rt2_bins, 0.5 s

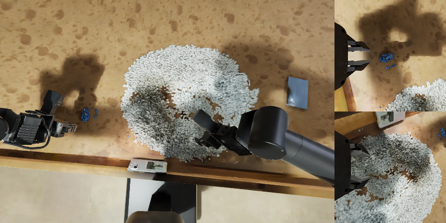R 302 -176 83, 17 26 -95, 82 -57 0, 63. L 312 386 68, 13 -2 -99, -31 -95 -2, 29. Camera 252 -27 762, 19 0 -98, 3 -100 1

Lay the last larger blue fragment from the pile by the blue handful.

0 128 128 128 128 128 128 102 124 28 121 132 138 81 184
